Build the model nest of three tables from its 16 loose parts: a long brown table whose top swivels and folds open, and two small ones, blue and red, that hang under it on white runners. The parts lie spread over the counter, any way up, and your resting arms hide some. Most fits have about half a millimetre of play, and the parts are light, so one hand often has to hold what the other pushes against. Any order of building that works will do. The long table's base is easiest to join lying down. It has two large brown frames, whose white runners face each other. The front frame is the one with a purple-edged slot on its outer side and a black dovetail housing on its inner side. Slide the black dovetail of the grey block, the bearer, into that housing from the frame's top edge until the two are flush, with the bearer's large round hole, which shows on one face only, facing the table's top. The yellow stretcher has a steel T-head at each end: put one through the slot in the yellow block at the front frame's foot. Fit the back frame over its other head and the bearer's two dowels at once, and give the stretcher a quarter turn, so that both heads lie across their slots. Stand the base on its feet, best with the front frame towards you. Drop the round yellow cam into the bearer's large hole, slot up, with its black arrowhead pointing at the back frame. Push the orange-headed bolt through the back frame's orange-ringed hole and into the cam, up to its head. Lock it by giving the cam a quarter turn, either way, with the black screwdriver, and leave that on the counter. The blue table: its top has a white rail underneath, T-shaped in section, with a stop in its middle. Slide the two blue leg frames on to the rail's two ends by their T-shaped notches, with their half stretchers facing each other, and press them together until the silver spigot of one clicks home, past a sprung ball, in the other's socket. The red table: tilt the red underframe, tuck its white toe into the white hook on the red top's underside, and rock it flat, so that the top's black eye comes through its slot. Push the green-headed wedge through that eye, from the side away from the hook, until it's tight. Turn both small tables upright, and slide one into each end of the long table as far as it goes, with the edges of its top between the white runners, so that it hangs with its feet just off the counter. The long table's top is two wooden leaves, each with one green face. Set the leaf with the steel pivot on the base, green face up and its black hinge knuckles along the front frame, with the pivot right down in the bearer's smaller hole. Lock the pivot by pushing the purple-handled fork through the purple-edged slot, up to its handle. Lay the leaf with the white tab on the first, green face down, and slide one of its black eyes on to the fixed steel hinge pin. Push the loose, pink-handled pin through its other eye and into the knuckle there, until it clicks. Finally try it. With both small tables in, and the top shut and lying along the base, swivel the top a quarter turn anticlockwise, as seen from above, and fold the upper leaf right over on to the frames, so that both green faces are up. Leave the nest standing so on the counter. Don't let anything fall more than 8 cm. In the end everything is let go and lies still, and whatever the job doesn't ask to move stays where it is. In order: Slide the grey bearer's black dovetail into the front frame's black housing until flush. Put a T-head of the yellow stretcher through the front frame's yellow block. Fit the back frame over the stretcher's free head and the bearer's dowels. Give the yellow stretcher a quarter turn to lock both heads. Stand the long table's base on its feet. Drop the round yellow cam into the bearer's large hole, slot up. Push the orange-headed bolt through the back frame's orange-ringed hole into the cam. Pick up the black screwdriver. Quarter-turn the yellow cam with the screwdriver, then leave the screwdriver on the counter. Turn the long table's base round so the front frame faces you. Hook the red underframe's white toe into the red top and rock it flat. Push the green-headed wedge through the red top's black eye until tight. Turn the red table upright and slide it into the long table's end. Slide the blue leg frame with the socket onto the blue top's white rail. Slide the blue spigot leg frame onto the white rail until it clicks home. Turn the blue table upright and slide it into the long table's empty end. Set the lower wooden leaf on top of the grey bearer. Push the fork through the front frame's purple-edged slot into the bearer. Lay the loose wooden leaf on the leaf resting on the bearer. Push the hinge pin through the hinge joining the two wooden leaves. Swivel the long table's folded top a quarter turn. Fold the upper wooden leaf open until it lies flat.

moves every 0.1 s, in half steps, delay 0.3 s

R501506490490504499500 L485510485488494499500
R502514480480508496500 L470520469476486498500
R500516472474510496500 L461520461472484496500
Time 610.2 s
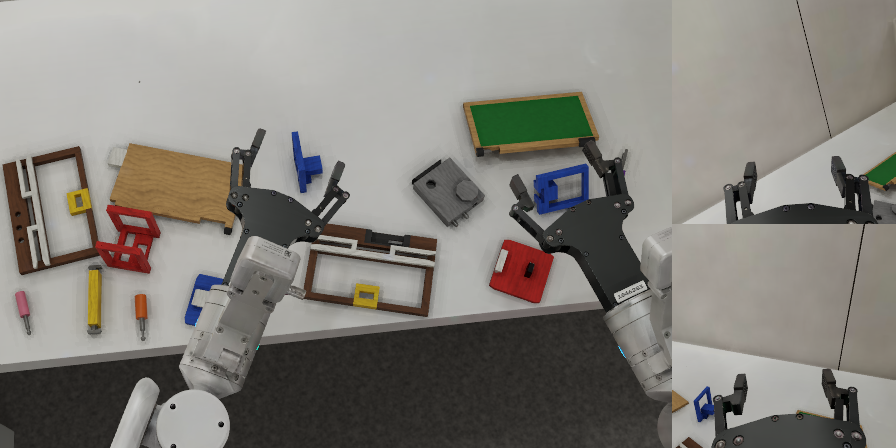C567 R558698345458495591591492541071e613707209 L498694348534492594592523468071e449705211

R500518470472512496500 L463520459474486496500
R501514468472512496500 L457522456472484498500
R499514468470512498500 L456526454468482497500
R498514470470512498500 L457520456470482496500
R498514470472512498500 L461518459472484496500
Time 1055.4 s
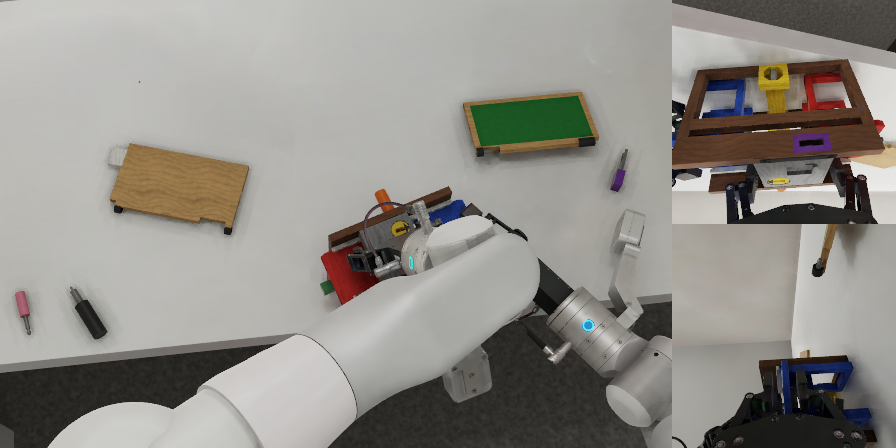C567 R544746352432499573500600501022e599705234 L521742344481587545408500462068e477661266

R508500495 L504492496
R513500487 L505486492
R518502481 L505478492
R520502482 L504476494
R517502485 L504478494e495472508
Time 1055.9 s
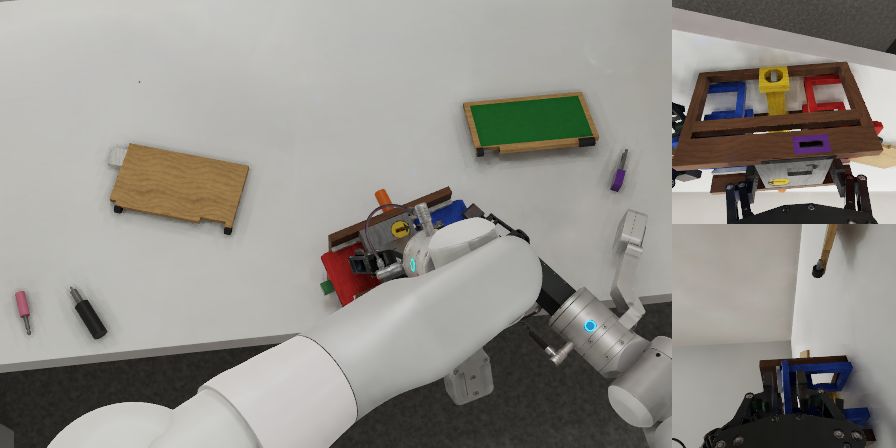C567 R545746352432499573500600502022e599705234 L522742343481587545407500462068e476661267

R515502487 L502480496e495468508
R513502489 L498480502
R513502489 L500484498
R513500489 L502484494
R511500491 L502486496
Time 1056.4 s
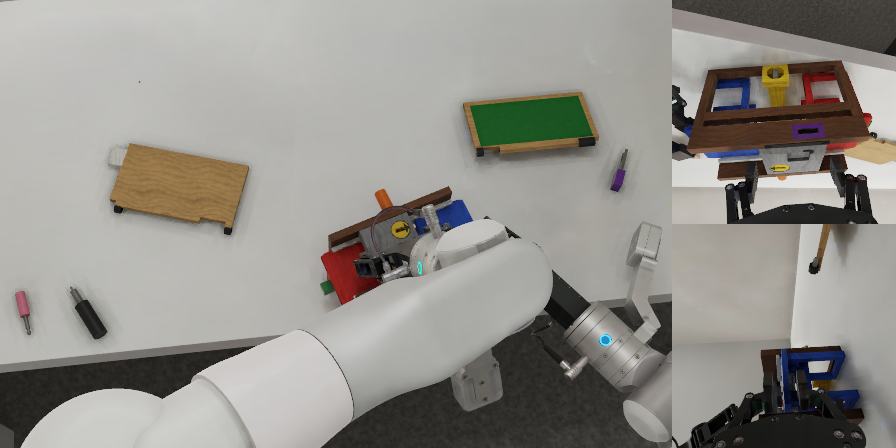C567 R548746348432499573500600502022e602707229 L523737341482587545408500462068e475656268

R506502495 L502490500e500480504
L500494502e502482504
L498494506
L502498502
L504498502
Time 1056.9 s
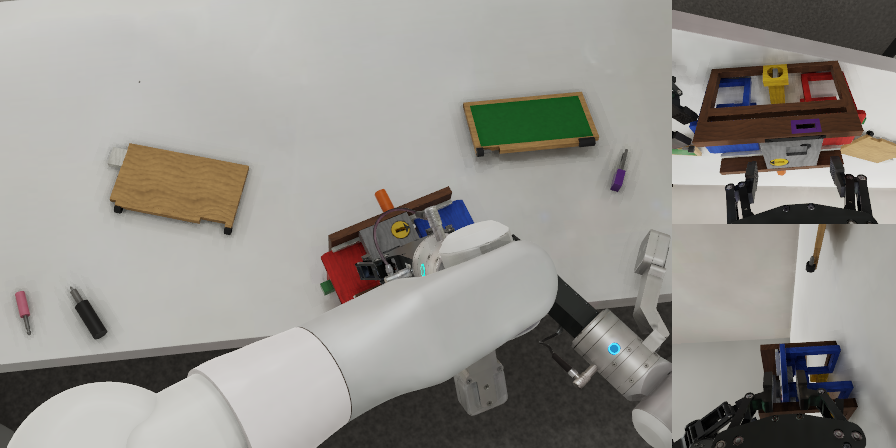C567 R550746346432499573500600502022e604707227 L523735339481588545408500462068e474654268

hold
hold
hold
hold
hold
hold
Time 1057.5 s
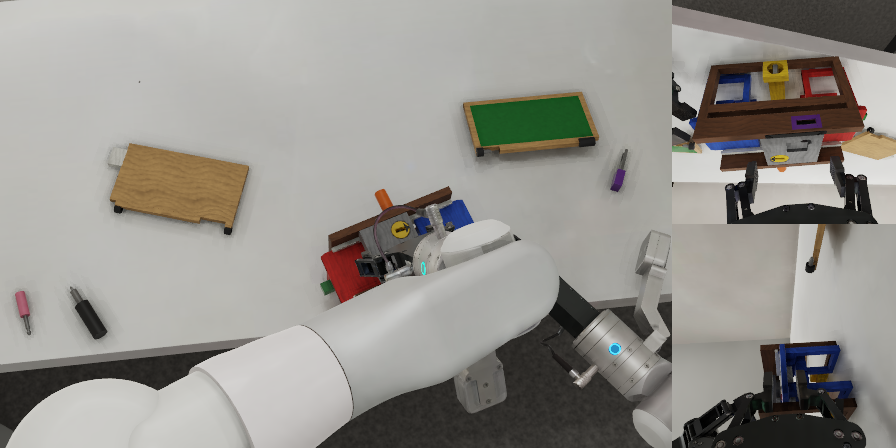C567 R550746346432499573500600501022e604707227 L524735340481587545408500462068e474653268

R511502509507506487506
R523504518512512473506
R527504518513512467500
R525504516513512469500
R525504518513510469500
R525506518513510467500
R526504520513510465500
R525504518511510467500
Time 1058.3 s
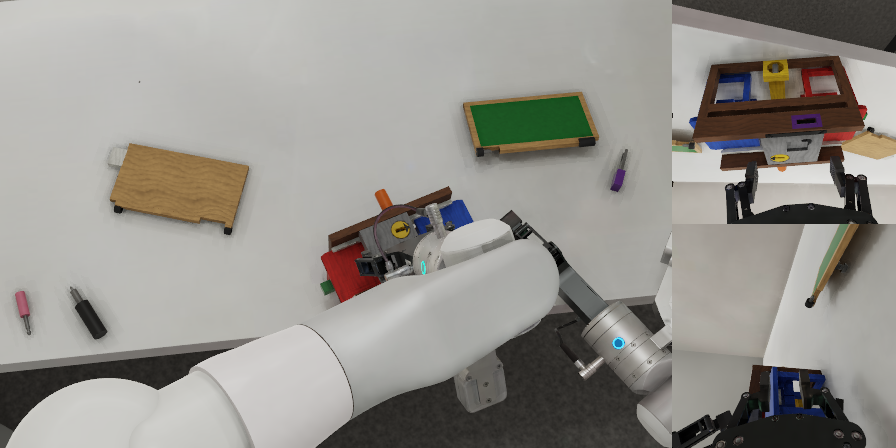C567 R556747351441506580524596510027e606707225 L524735340481587545408500462068e474653268

R525504518509508467500
R525504518509508467500
R524500520509508465500
R522500522509508465500
R524498522509506465500
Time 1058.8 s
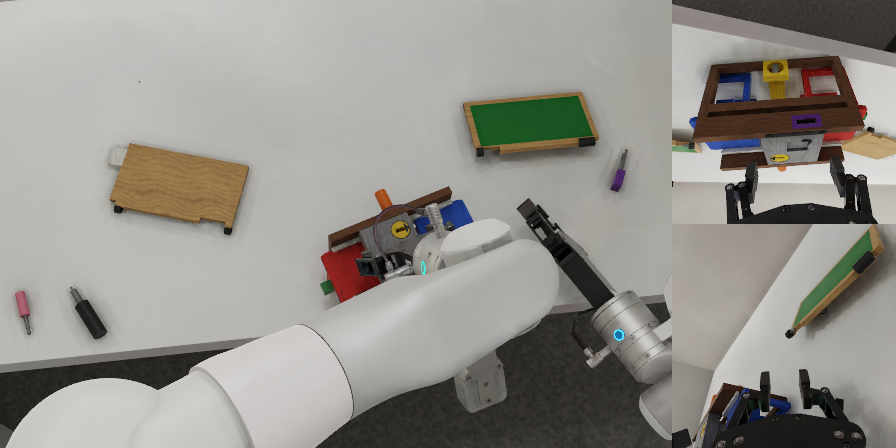C567 R564748356452515586554583515027e608706225 L524735340481587545408500462068e474653268

R524500522507506464500
R526498522507506464500
R524498522505506466500
R524498522505506464500
R524496524505504464500
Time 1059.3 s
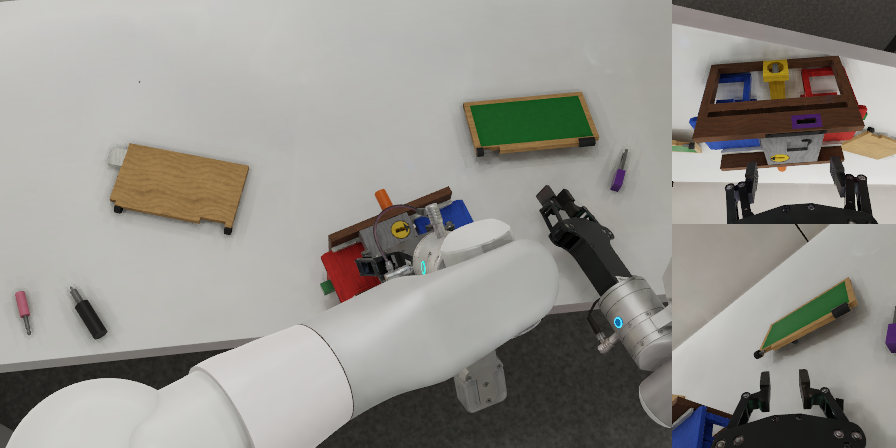C567 R571750361464524590579560515027e611705227 L524735340481587545408500462068e474653268

R524496524503504464500
R528500522501504464500e497494518
R522502520501502468500e495496516
R519502518500504474500
R513500515500502478500
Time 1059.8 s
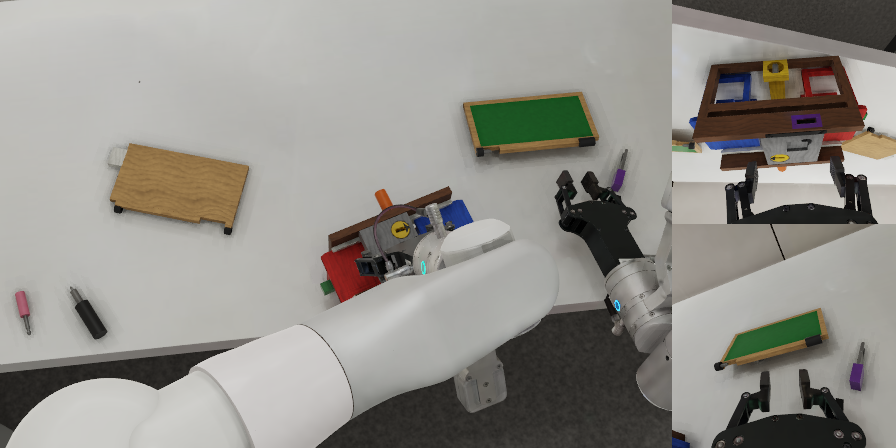C567 R579750366478531593594531512027e612703231 L524735340481587545408500462068e474653268

R505498508499500488500
R507500507499500488500
R509500509499500484500
R509500511499500484500
R511500511499502484500
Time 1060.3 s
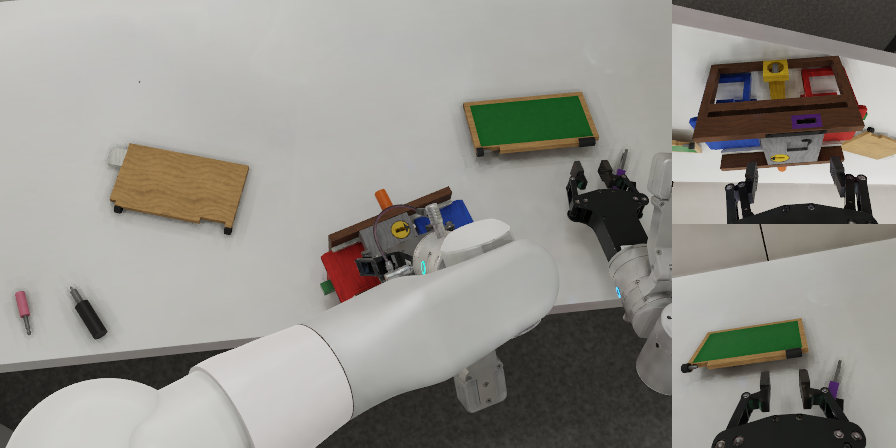C567 R583750369486535593599512510027e612702234 L524735340481587545408500462068e474653268

R509502509499502486500
R502500506500500494500
hold
hold
hold
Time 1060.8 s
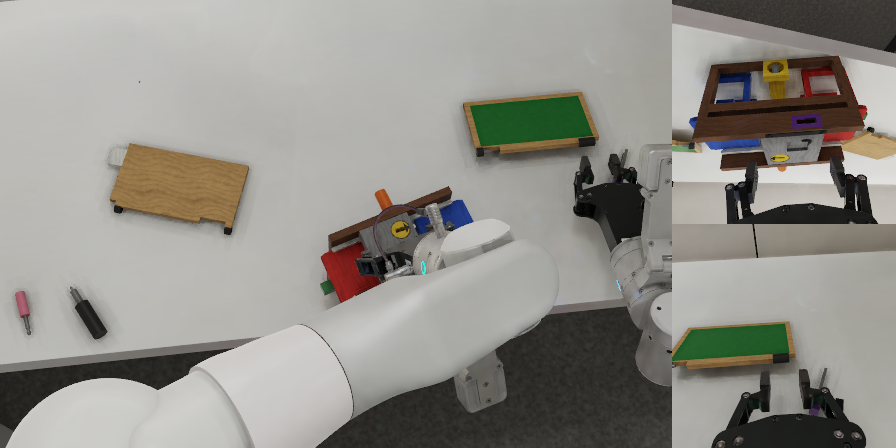C567 R586751371492537593600500509027e612701236 L524735340481587545408500462068e474653268

hold
hold
hold
hold
hold
R499504512
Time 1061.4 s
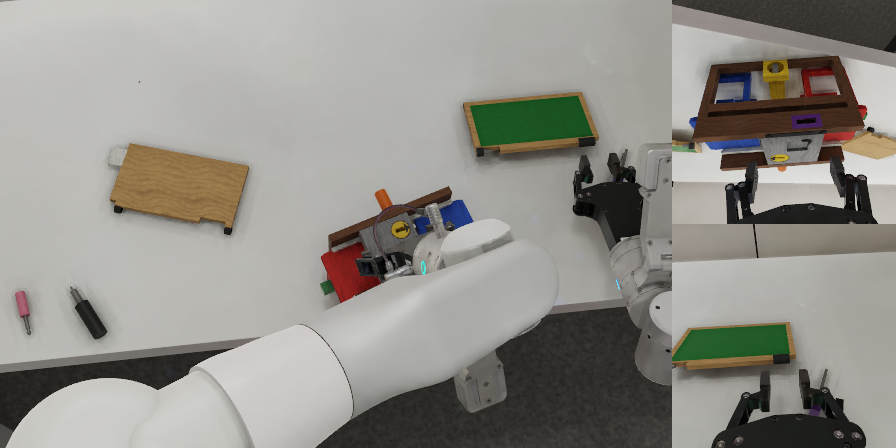C567 R585751371492537593600500509027e611700237 L524735340481587545408500462068e474653268

R498510524
R496508528
R496504524
R496504520
R499502512
R499502512
R499504512
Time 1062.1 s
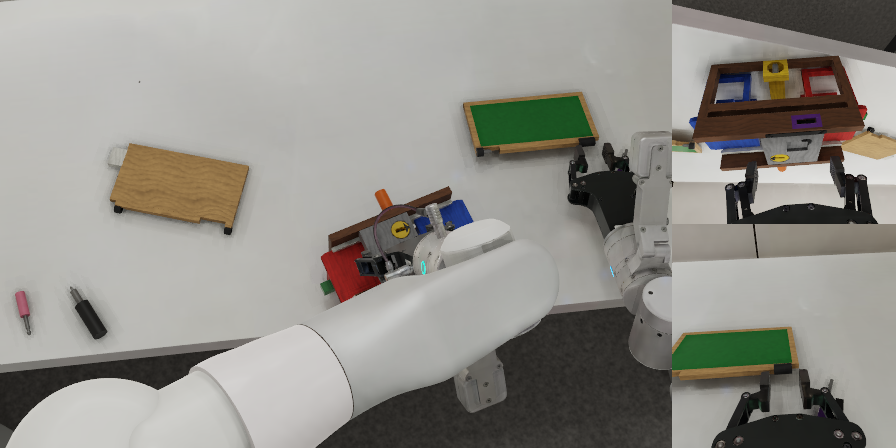C567 R585753376492537593600500509027e608699242 L524735340481587545408500462068e474653268

R497504514
R497502512
R499500510
R499500508
R500500504502500500473
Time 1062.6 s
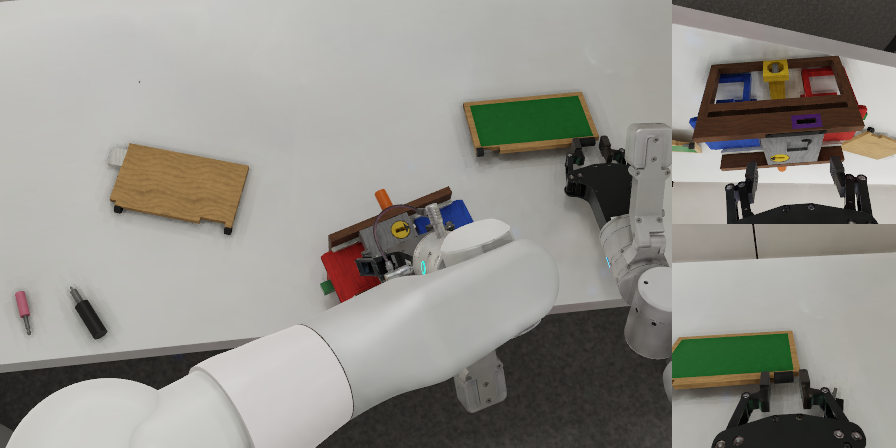C567 R585754379492537593600500509027e605698245 L524735340481587545408500462068e474653268

R498500502502500500473
R500502500500500500483
R500502500498500500483
R500502498500500500483
hold
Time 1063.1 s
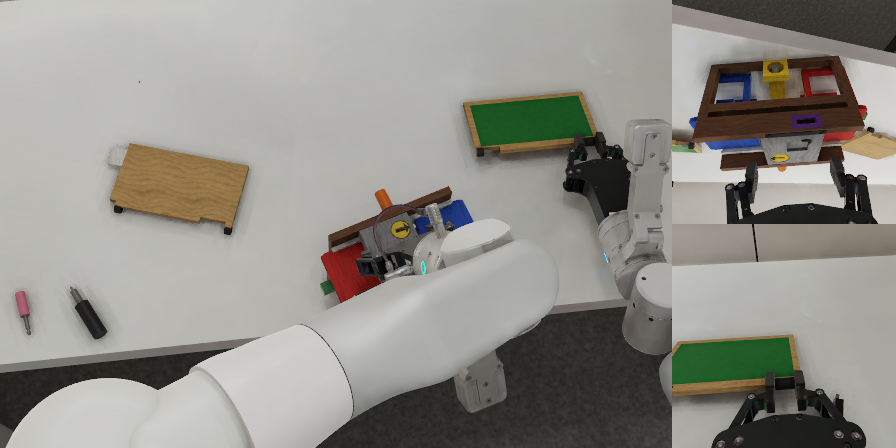C567 R584754381492536593600500509018e604697247 L524735340481587545408500462068e474653268

hold
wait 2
R500486498 L490490497505496488500
R500470496 L480478494508490475500
R498452494 L472480498508488471500
R497444492 L478486498506488470500
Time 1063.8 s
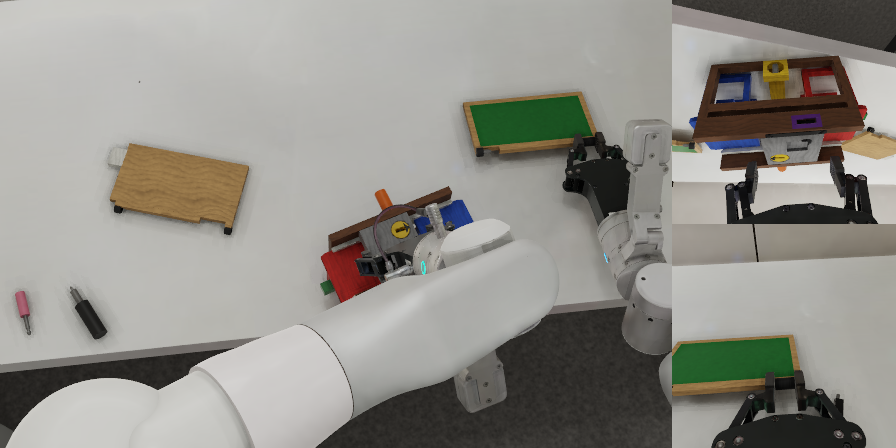C567 R584754380491536593600500509018e604697246 L524735340483587546408502462068e473653268

R491442487502498502490 L480494494505488468500e431496482
R489442485 L479496492505486464500e428502476
R487446483504496500490 L474494496503486468500
R482448480506494502490 L478498494501488468500
R484458479504496502490 L484498495501490468500
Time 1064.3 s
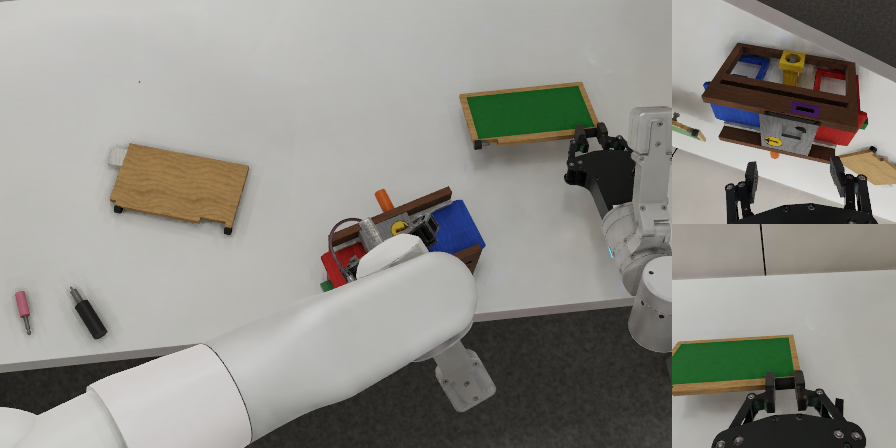C567 R582742378490536593599500510018e610698242 L519731339502586551416529454068e455653265

R486466481504496500490 L481502492498488470500
R480466476506494502490 L480500494497488468500
R474464470506494502490 L480502494495488463500
R471468466506494502490 L478502496493488465500
R469472463508492503490 L478504494492490469500
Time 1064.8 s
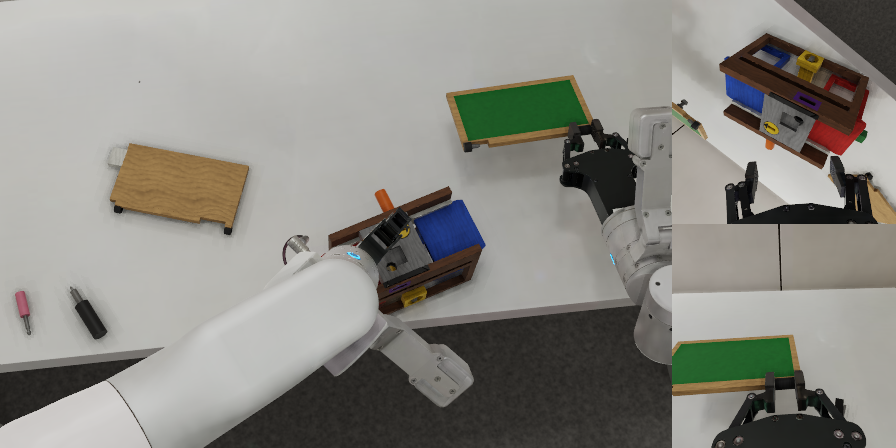C567 R576732372485533593599500515018e615699236 L515730338522582553433552446068e441657257

R467478463508490503490 L480502496492490471500
R465480461508490501490 L480504496490490471500
R461484459510490503490 L478504496489490467500
R461488459510490503490 L476506496487490465500
R467496463506490500490 L474508498486492469500
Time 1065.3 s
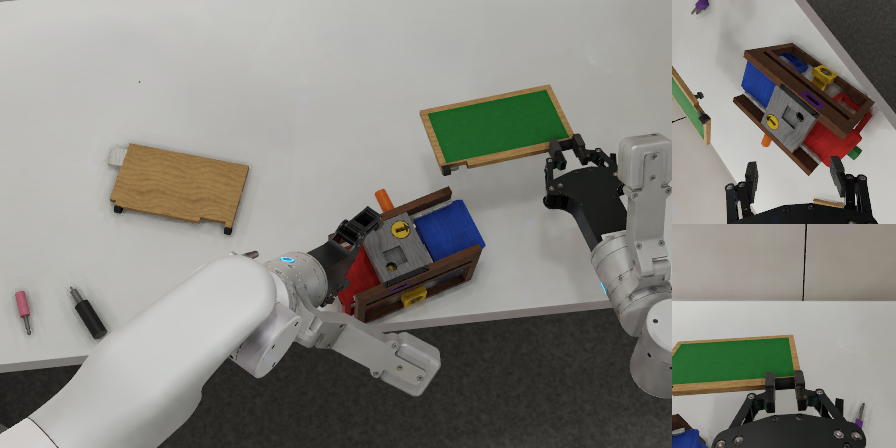C567 R568725364478527594597501523018e619700230 L512729337541576550456565438068e431662249

R472496470506492502490 L478508498486492473500
R469496467508492503490e496510476 L478510498484492473500
R461498461508490503490e496510472 L478510496484494473500
R459502459508490505490 L474512496482494472500
R459504459510490503490 L474514496478494470500
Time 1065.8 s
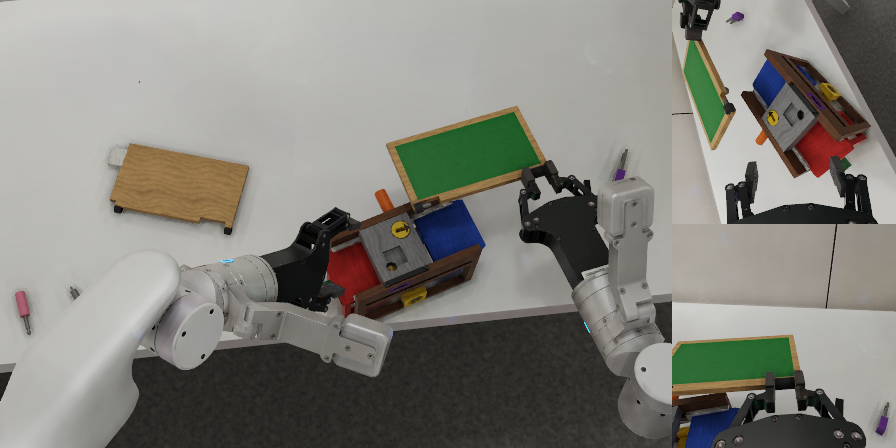C567 R559723354470520593595500531018e621701224 L508730335559567544480566427068e428666243

R463510461508492503490 L476518498480496474500
R469510467506494502490 L484516497484498481500
R474506474504494502490 L488514497487498485500
R480506480 L490516497491498487500
R483506485504498502490 L490520497491500489500
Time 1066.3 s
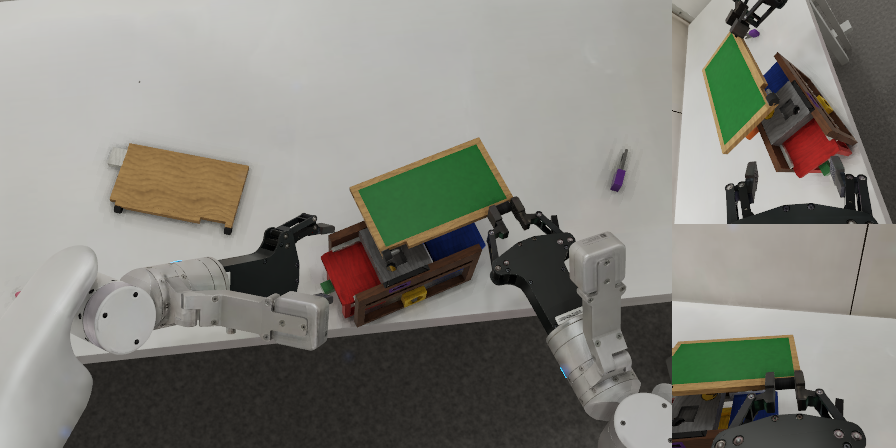C567 R550724345462513592592499538018e620703219 L503733334574557536498555417068e429670241

R487504489 L490520497491500491500
R493506491 L492516499493500493500
R493504493502498500490 L494516498495500494500
R491504491 L494514498495500494500
R491504491 L492516495493500493500
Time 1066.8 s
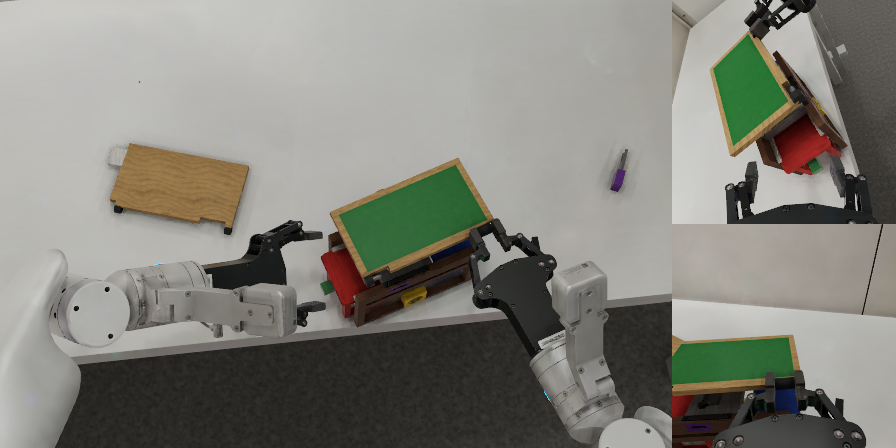C567 R545726340460511591591500541018e619704216 L501736334579552532504548412068e432673243

R494502496 L494510498494498496500
L498506500
hold
hold
hold
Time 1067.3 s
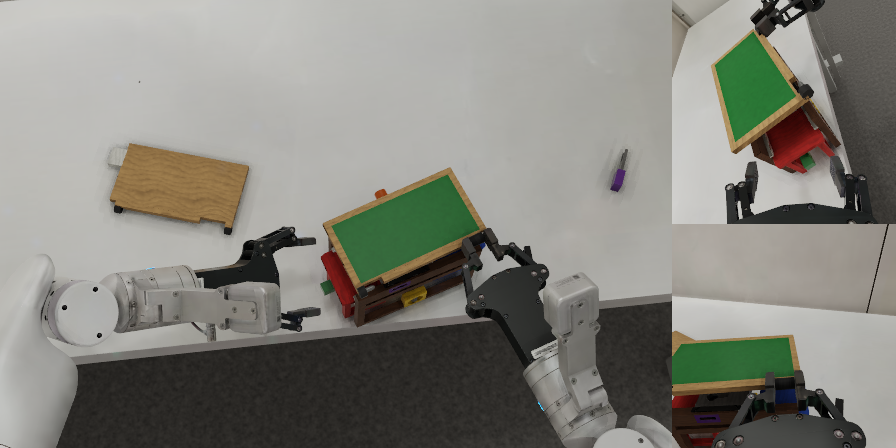C567 R544728338459511590591499542018e619704216 L500739334582550530506544410068e435675244

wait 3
R500504500
R500510500
R500512498
R500512498
R498514498
R498512498
R498508498
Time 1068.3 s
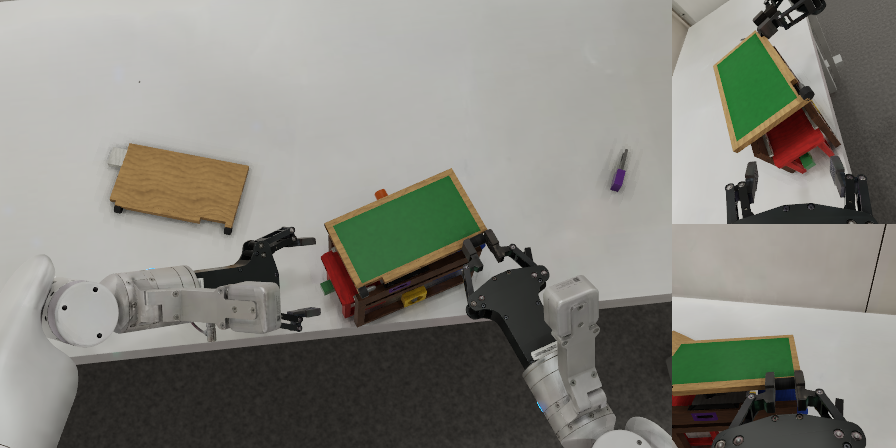C567 R544729338459510591591499541018e618704216 L500739334582550530506543410068e435675244

R498504498
R498504498
R498504500
R498504498
R496502498
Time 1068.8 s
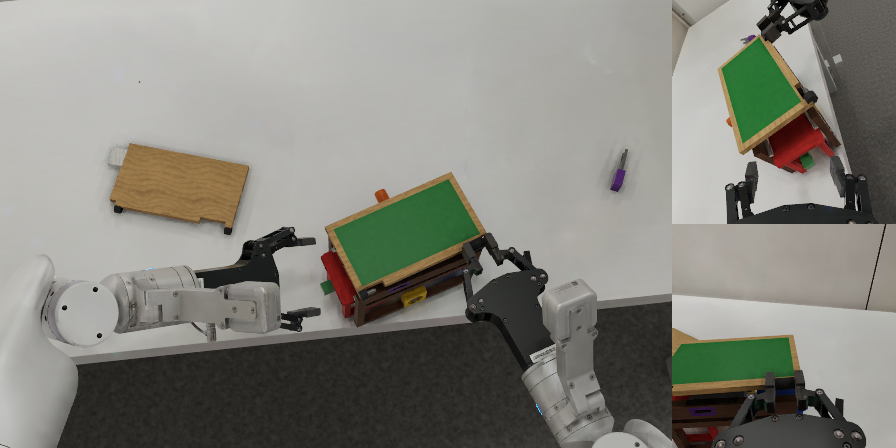C567 R544731338459510591591499541018e618705216 L500739334582550530506543410068e435675244

R496502500
R498504500
hold
R500502500
hold
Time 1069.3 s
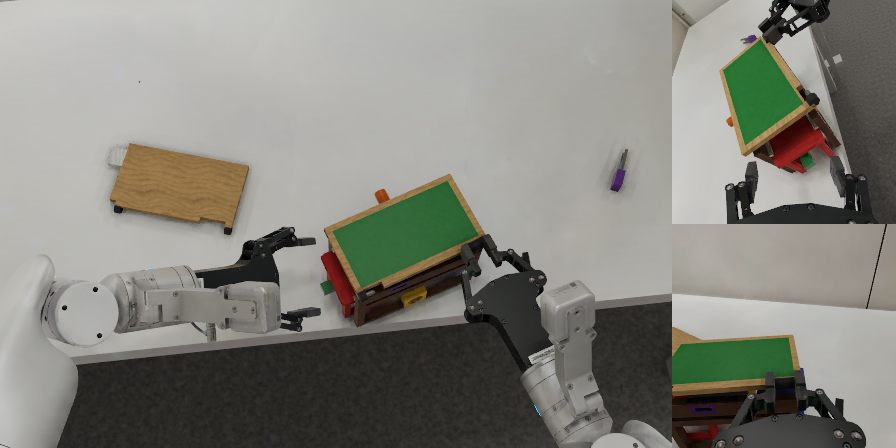C567 R544732338459510591591499541018e617705216 L500739334582550530506543410068e435675244

R498502500
R498508500
R498512500
R500512500
R500512500
R500512500
R500514500
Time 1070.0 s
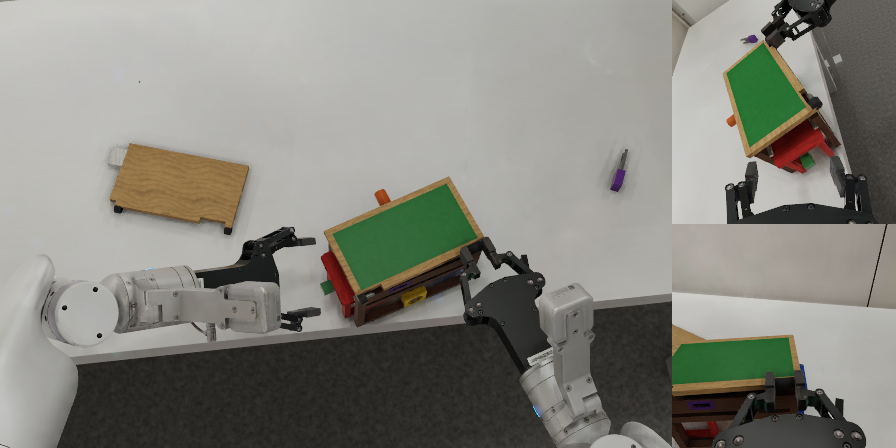C567 R544734338459510591591499541018e617705216 L500739334582550530506543410068e435675244

R500508500
hold
hold
hold
hold
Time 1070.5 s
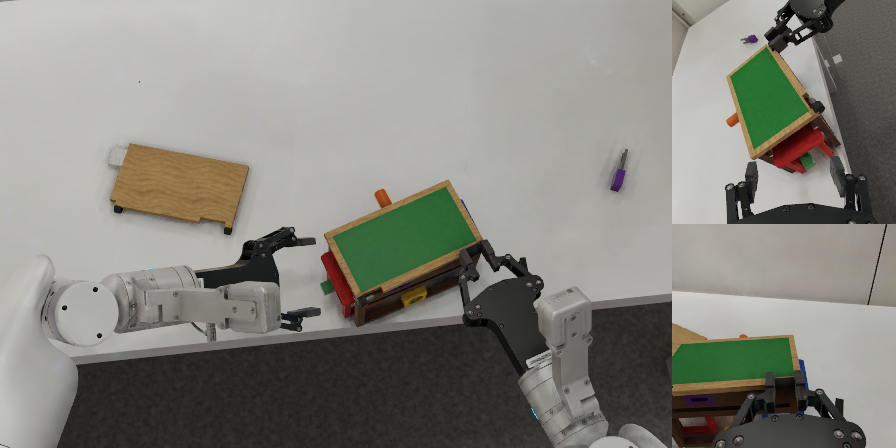C567 R544736338459510591591499541018e616705216 L500739334582550530506543410068e435675244

hold
hold
hold
R500502500
R500500500
R500500500500500500514
R500500500500500500507
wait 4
R503496492
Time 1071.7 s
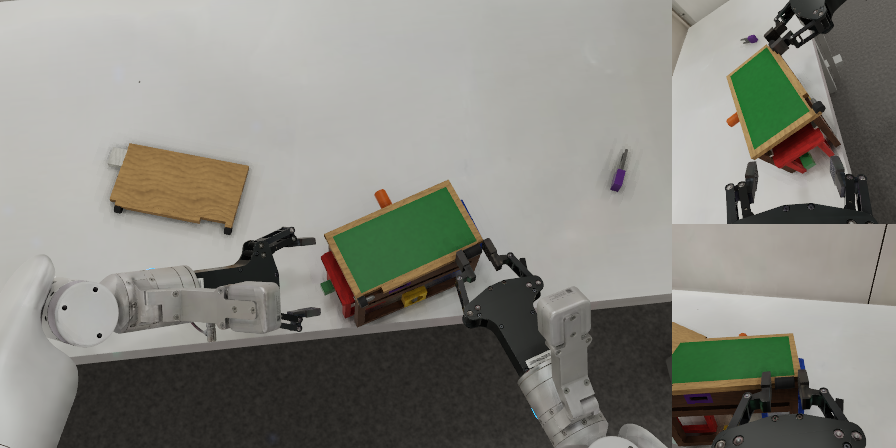C567 R544736338459510591591499541025e616705216 L500739334582550530506543410068e435675244

R507496485
R519496465
R526494448
R542512481496512500500
R556528523490522499500
R549522534490522499500
R547518538492522499500
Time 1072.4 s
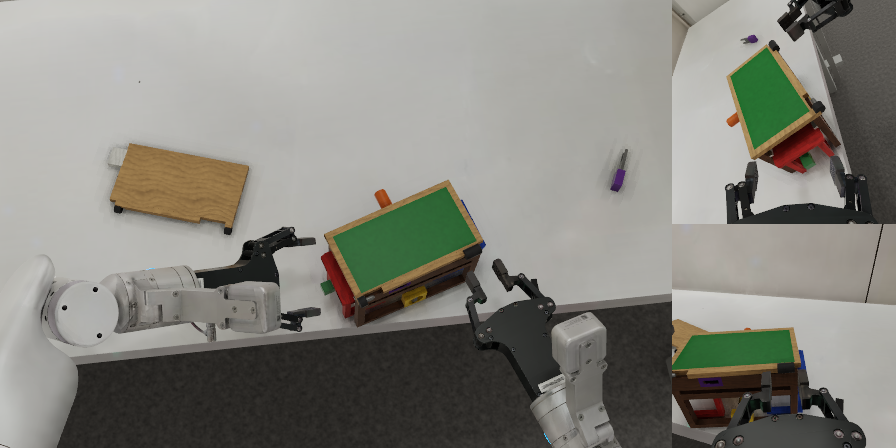C567 R547735331460510591592499540025e620704211 L500739334582550530506543410068e435675244

R551524542492526501500
R545520538492524501500
R545520536492522501500
R553522542492526499500
R547520538494524500500
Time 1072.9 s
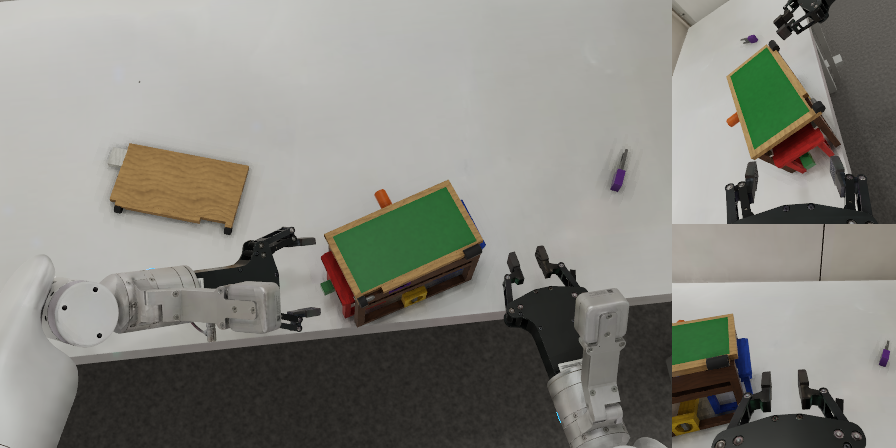C567 R560742339479518596598501521025e616706212 L500739334582550530506543410068e435675244

R543518538494524502500
R553524540494526502500
R545520538496524502500
R545520538496524500500
R545520538496524500500
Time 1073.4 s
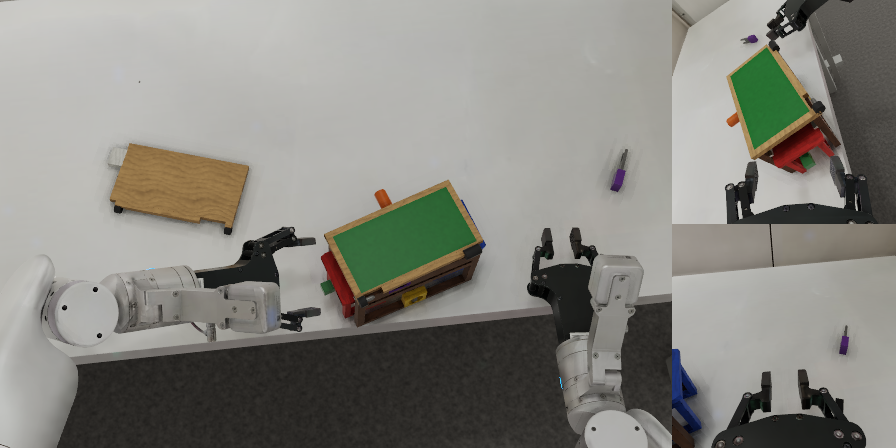C567 R572749348500525597600501500025e609708217 L500739334582550530506543410068e435675244

R543516538496522502500
R524506524498514502500
R520504520500512500500
R523508518500512500500
R523506518500512500500
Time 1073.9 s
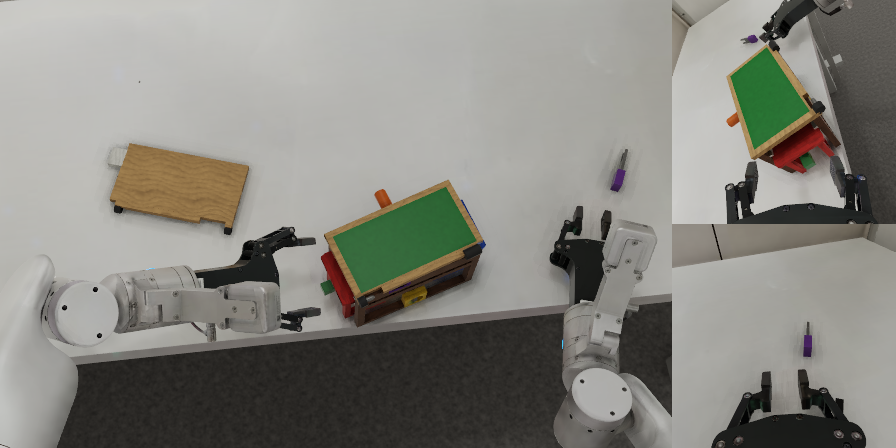C567 R583754356518529594598501481025e601708225 L500739334582550530506543410068e435675244

R519504516500510500500
R517504513500508500500
R515502513500508500500
R513502511500508502500
R511502511500508502500
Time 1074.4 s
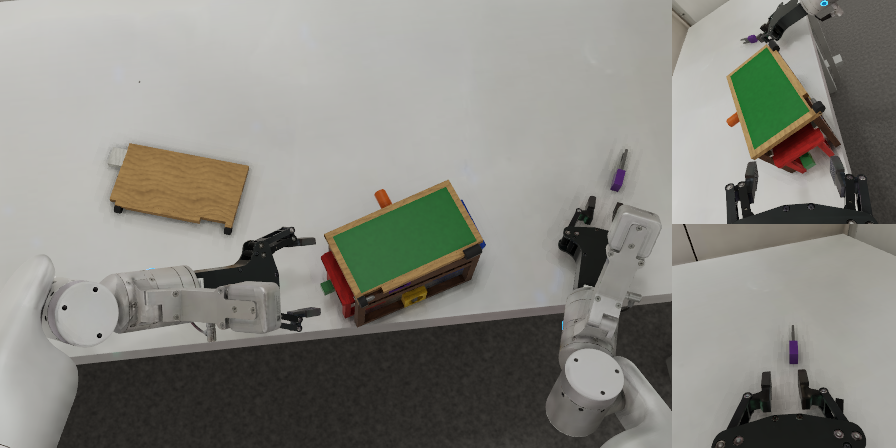C567 R588757360527530592596500472025e597707230 L500739334582550530506543410068e435675244

R513504509500508500500
R509500507
R506498504
R504498502
R504498502
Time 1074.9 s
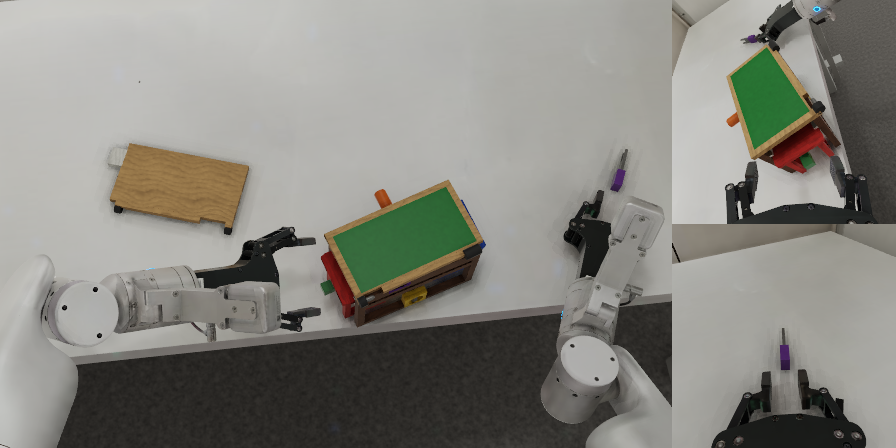C567 R590758362532531590594500467025e594706233 L500739334582550530506543410068e435675244

R502498502
hold
hold
hold
hold
R507504513
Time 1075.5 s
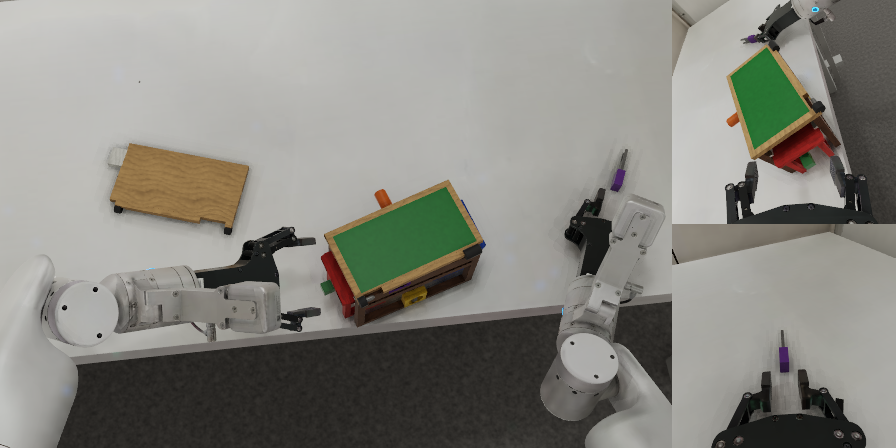C567 R591758362532531590594500466025e594706234 L500739334582550530506543410068e435675244

R510506523
R508504523
R505504518
R505506516
R505504516
R503502514
R503502512
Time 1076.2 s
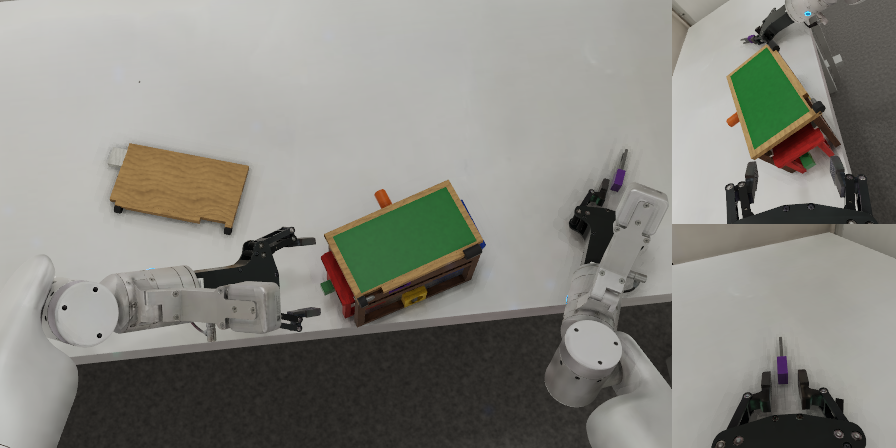C567 R593759366533530589594500466025e592704238 L500739334582550530506543410068e435675244

R503502512
R503502510
R500502506498500502475
R498502502498500502475e507496507
R498500502500500500487
